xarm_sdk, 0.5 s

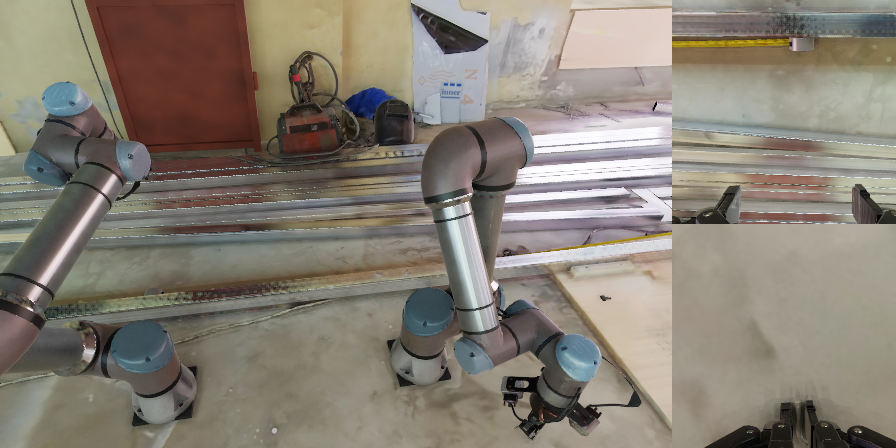R -227 -535 14, 1 0 -100, -44 90 0, 13. L 378 383 420, 48 -2 -88, 1 100 -2, 88. Camera -620 -10 1003, 77 -12 -62, -15 -99 0
right.set_servo_cartesian([-226.7, -534.6, 13.8, -179.9, 0.5, -153.8])
right.set_gripper_position(127)
left.set_servo_cartesian([378.3, 383.1, 420.0, -178.7, 28.5, -180.0])
left.set_gripper_position(850)

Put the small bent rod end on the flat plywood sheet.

right.set_servo_cartesian([-226.6, -534.6, 13.9, -179.9, 0.5, -153.7])
right.set_gripper_position(0)
